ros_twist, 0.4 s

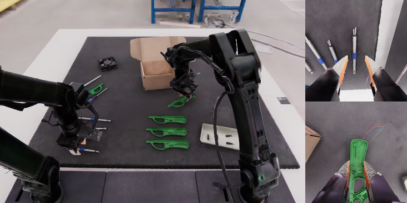R 426 -149 38, 13 -19 -97, -71 -70 4, 31. L 176 250 34, -1 0 -100, -99 14 1, 41. Camera -220 -7 623, 73 0 -69, 0 -100 -1

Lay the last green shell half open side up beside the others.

right_twist: {linear: {x: -0.032, y: 0.060, z: -0.021}, angular: {x: -0.07, y: -0.07, z: -0.38}}
right_gripper: {position: 0.000}
left_twist: {linear: {x: 0.000, y: 0.000, z: 0.000}, angular: {x: 0.00, y: 0.00, z: 0.00}}
left_gripper: {position: 0.040}
